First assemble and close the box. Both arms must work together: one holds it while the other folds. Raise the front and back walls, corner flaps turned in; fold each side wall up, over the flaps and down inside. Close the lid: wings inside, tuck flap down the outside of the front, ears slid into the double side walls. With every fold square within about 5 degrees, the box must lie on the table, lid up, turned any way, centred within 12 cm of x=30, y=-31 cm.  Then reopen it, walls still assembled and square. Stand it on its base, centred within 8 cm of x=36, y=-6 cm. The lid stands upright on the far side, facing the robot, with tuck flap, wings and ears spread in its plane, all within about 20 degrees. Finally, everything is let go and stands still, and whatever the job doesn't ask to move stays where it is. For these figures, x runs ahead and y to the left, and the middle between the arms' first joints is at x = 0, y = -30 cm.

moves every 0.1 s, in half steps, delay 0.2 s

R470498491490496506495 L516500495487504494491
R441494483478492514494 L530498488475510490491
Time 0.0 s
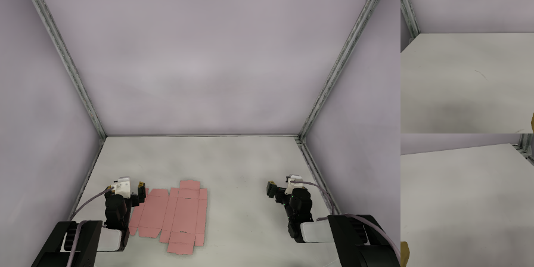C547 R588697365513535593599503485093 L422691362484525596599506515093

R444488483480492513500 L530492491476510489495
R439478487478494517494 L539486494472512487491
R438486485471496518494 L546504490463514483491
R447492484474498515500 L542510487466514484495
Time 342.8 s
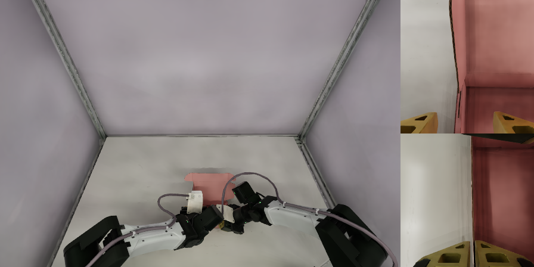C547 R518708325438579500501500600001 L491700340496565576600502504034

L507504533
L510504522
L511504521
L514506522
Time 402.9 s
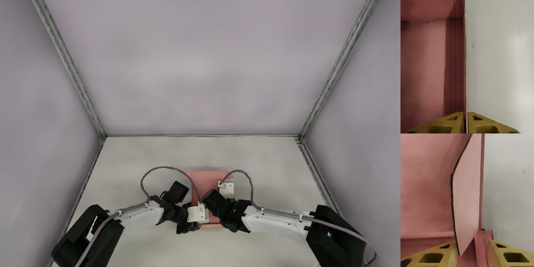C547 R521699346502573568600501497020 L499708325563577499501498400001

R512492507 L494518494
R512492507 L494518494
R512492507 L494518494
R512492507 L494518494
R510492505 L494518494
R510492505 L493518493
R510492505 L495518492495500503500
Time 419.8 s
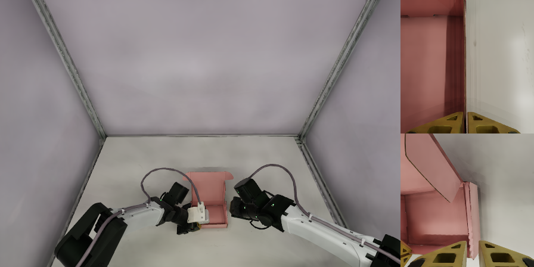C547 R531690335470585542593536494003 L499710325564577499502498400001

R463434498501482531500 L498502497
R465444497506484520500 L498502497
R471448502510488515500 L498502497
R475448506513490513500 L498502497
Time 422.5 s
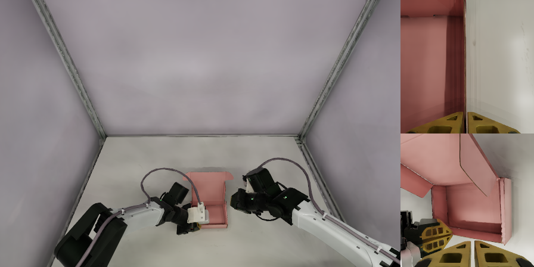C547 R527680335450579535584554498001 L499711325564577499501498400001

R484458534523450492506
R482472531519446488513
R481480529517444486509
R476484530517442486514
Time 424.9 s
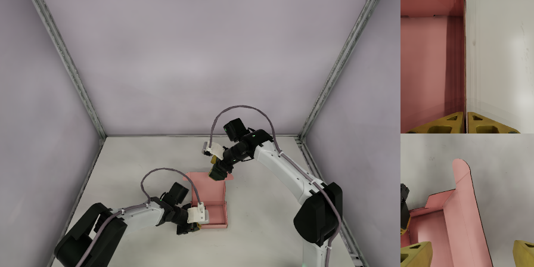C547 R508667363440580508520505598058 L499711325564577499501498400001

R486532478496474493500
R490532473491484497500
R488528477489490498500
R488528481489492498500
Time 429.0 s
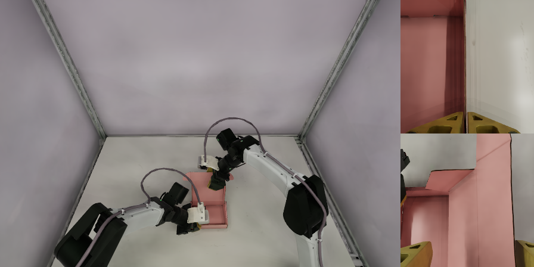C547 R506683359445583494500507600057 L498711325564577499501498400001

R503450467510504505500
R503452472509506506500
R505462478508506505500
R505470482507506503500
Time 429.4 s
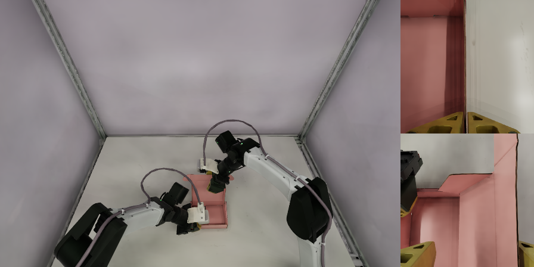C547 R505681355444583494498506600053 L498711325564577499501498400001

R505474482506506501500
R504472481506506501500
R506472487507506503500
R509474487507508503500
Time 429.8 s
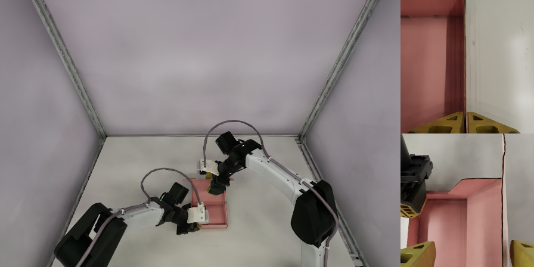C547 R505679352444582494497506600053 L498711325564577499501498400001

R510476489507508503500
R509478492506508501500
R507478496507508503500
R506478498508506502500
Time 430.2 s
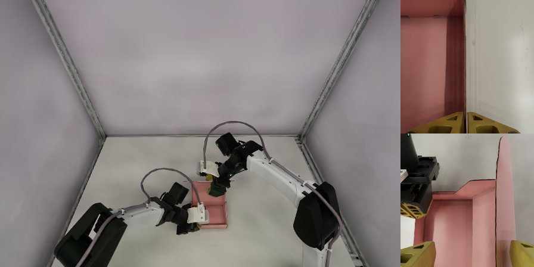C547 R505678350444582494497506600053 L498711325564577499501498400001

R506478498508506502500
R507478500508506502500
R507478500508506502500
R507478500508506502500
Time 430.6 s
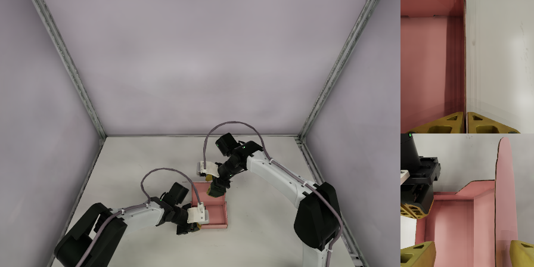C547 R505678350444582494498506600053 L498711325564577499501498400001

R507478500508506502500
R507478500508506502500
R506480501507506500500
R505488504504506500500
R503500505
R503508505
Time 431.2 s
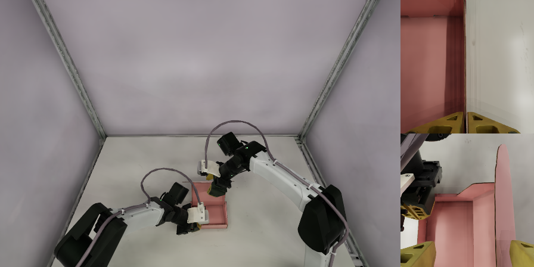C547 R505675349442582497499503600053 L498711325564577499501498400001

R503508505
R505508504
R505508504
R505508504
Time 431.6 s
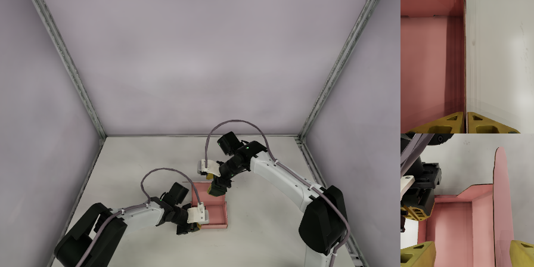C547 R505674349442581497500503600053 L498711325564577499501498400001

R505506504
R503506505
R505508504
R503508505
R503506505
R505506504
R505506504
R505506504
R508512523501502487500 L500500500500500500514
R514518544502502477500 L500500500500500500508
R510532546501500468500 L501500502500500500505
R511560536496500464500 L503496505
R516570514491498468500 L504496507
R515568502491498468500 L505492508503500491500
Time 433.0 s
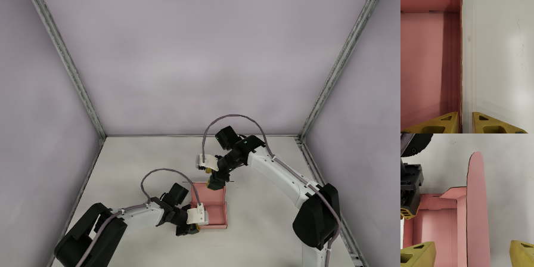C547 R504672355446584502502498600053 L498711324563578498501496400008

R511556502494496473500 L507490507504500483500
R509548506497496476500 L509488506503502479500
R508544505496496479500 L510486508503502479500
R509544506496496483494 L510484508504500476500
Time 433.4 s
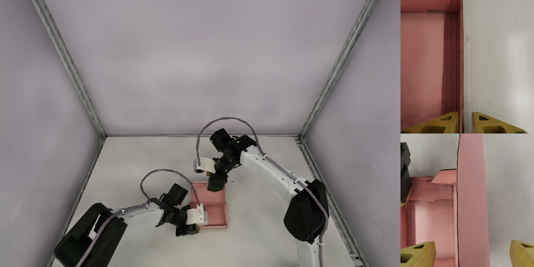C547 R506679356457590501502500600053 L498711324565576497501496400008

R507544507496496486494 L510484508505500471500
R505542508495496489500 L510482508505500471500
R505542508495496492488 L510480508504500466500
R505538511495496492488 L512478507502500463500
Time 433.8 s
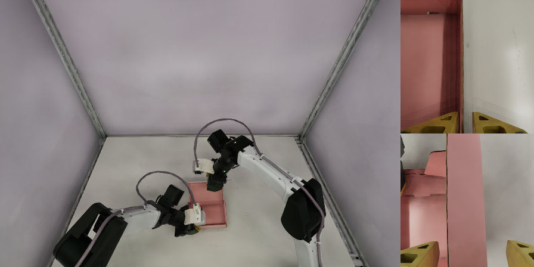C547 R506681356460592501502500600048 L498711324572570498501496400008

R505530511495496492483 L513480509502500470500
R506528510495496492489 L514482507502502477500
R506526510495498492488 L514484507502502485500
R509524506495498492494 L514486507503502486500
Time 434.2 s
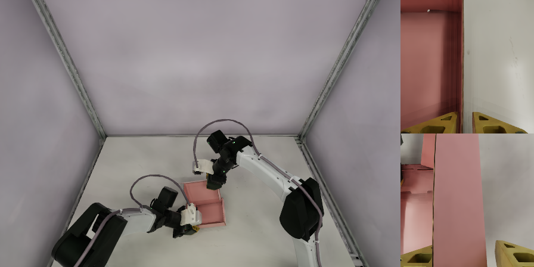C547 R505682357461592501502500600028 L497710324580561499501496400008

R509526506495498492500 L513486509502502489492
R509528506495498492500 L512488511503502491492
R510528505495498492500 L511488510503502491500
R509528506495498492500 L512488511503502491500
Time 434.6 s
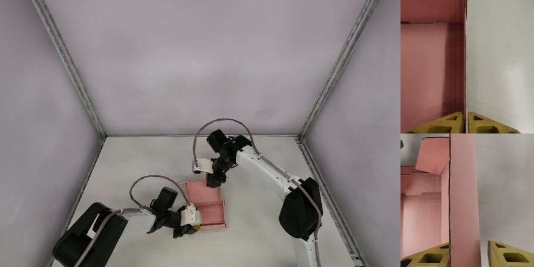C547 R505682357460592501502500600020 L498710323581559498501495400002

R509528506495498492500 L511488510503502491500
R510528505495498492500 L512488511503502491499
R508528505495498492500 L512488511503502491499
R509528506495498492500 L510488512503502491499
R509528506495498492500 L510488512503502491499
R509528506495498492500 L510488512505502492499
R510528505495498492500 L510488512505502492499
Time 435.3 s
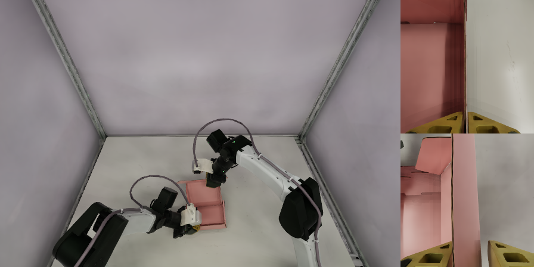C547 R505682357460592501502500600020 L498710323581559498501495400002

R510528505495498492500 L510488512505502492499
R509526503496498493500 L510488512505500492499
R508520505496498493500 L510488512505502492499
R508520505497498495500 L510488512505502492499
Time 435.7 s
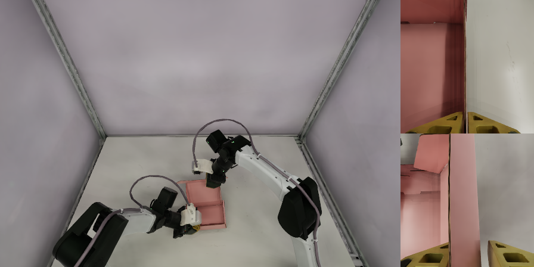C547 R505683358461592500502500600020 L498710323581559498501495400002

R508520505497498495500 L510488512505502492499
R508520505497498495500 L510488512505500492499
R507520503497498495500 L510488512505502492499
R507520503497498495500 L510488512505500492499
R508520505497498495500 L510488512505502492499
R509520503497498495500 L510488512505500492499
R509520503497498495500 L509488511505502492499
R507520503497498495500 L510488512505502492499
R507520503497498495500 L510488512505502492499
R507518503497498495500 L510488512505500492499
R509520503497498495500 L510488512505500492499
R509520503497498495500 L510488512505500492499
R508520505497498495500 L509488511505502492499
R507520503497498495500 L509488511506502494499
R507520503497498495500 L509488511506502494499
R508520505497498495500 L509488511506502494499
R509520503497498495500 L509488511505502492499
R509498503497498495500 L506496506503500501499
R507476503497498495500 L502504499498500508499
R509458503497498495500 L503506501498500511499
R513460499496498493500 L500506504497498514499
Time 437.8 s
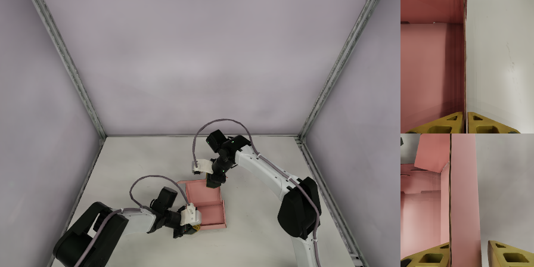C547 R505683358462592500501500600020 L498710323581558497501495400002

R519476493492498491500 L500506504499498513499
R520496490488498489500 L500508504499498513499
R521506489488498489500 L500508504499498513499
R522510486489498490500 L500508504500498512499
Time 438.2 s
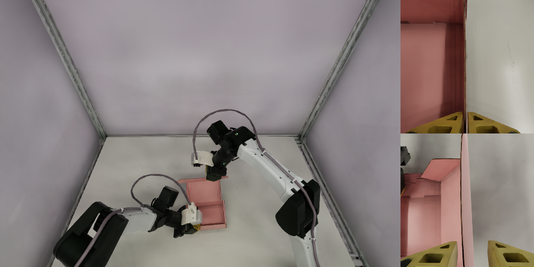C547 R505671359460591503501497600020 L498710323580560497501493400002

R522508486492498491500 L500508504500498512499
R519504488494498494500 L500508504500498512499
R519498488497498495500 L500506504500498512499
R519494488 L500506504500498512499
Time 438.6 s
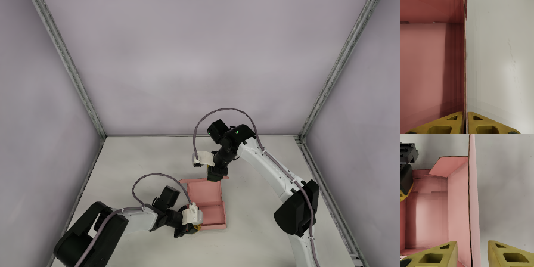C547 R506670357462592500501500600020 L498710323579562497501493400002

R519492488 L500506504499498510499
R517492489 L500506504498498511499
R517492489 L500508504499498513499
R516492492 L500508504500500512499
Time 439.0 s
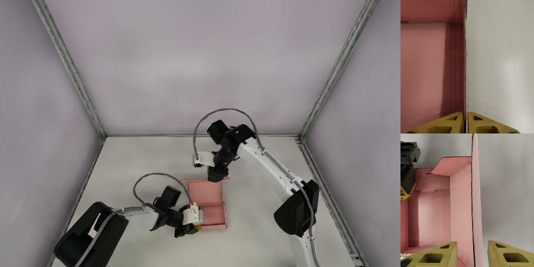C547 R506670356462593499501501600020 L499710323577564497502493400002

R516492492 L500508504499500510499
R516492492 L499506506500498507499
R516492492 L500506504500498507499
R516492492 L500506504502498506499
